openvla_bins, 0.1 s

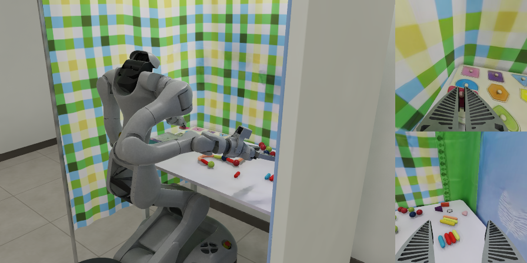R 310 100 1619, 81 17 56, 50 31 -81, 119. L -87 -38 2283, 31 25 92, 93 12 -35, 11. Camera 825, 0 -94 -34

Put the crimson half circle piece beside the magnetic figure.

128 128 128 128 128 128 253 128 128 128 128 128 128 15
